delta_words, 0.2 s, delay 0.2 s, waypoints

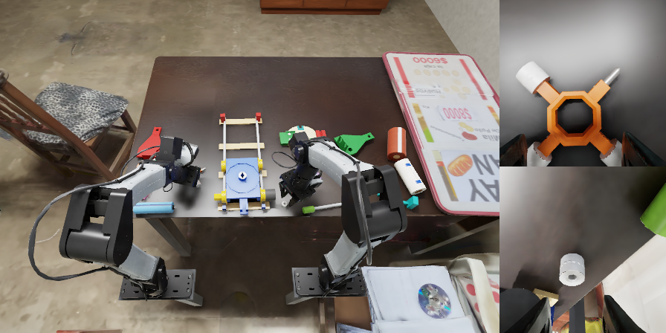R 139 790 347, -23 96 -18, 58 -1 -81, 35. L -199 799 443, 13 88 46, 96 0 -27, 62. Camera 843, 1 86 51, 100 -2 0

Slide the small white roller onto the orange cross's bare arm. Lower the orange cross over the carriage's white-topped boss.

R left 6 down 25 tipaway 1 close 1 L right 2 down 15 away 12 tipaway 1 ccw 1 close 1
